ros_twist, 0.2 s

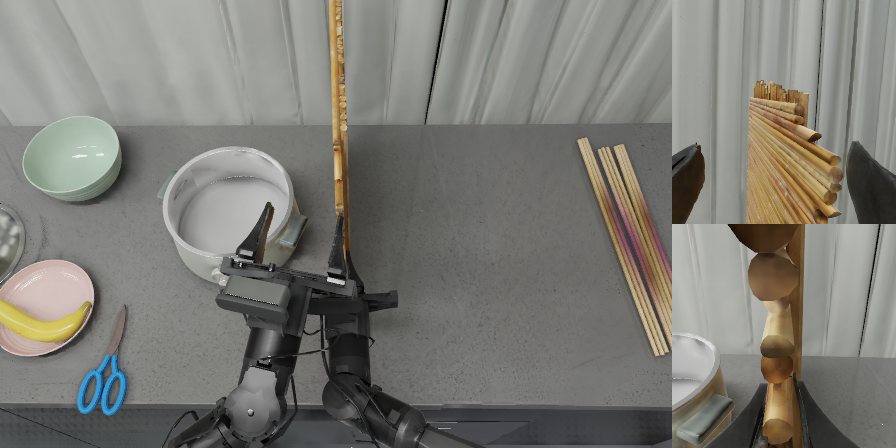R 380 2 226, 100 4 -8, 4 -100 0, 9. L 331 44 436, 95 -21 25, -22 -98 0, 80. Camera 1 -8 1011, 49 2 -87, 0 -100 -3

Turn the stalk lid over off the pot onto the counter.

right_twist: {linear: {x: 0.001, y: -0.038, z: -0.001}, angular: {x: 0.17, y: -0.02, z: 0.01}}
right_gripper: {position: 0.000}
left_twist: {linear: {x: -0.021, y: 0.105, z: 0.022}, angular: {x: 0.00, y: -0.11, z: -0.22}}
left_gripper: {position: 0.080}
